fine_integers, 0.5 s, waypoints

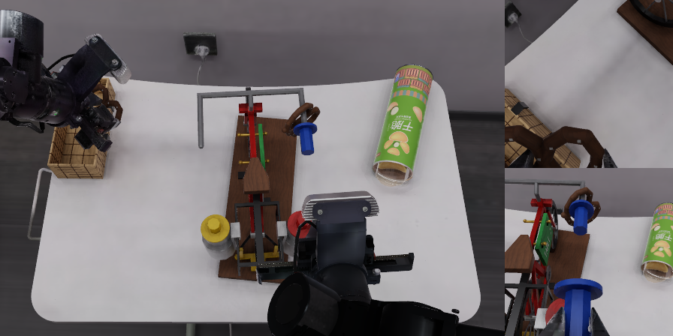R 220 -89 236, 87 6 -50, 7 -100 0, 17. L 412 218 176, 36 -38 -85, -76 -65 -3, 44. Camera 2 0 866, 42 0 -91, 0 -100 0
21956,-8850,23644,-26850,-905,-15587,1668,41248,21828,17650,25768,-11965,7526,4398

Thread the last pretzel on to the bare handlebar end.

21950,-8864,23639,-26850,-907,-15586,0,34169,12728,23711,24542,-2105,12797,0
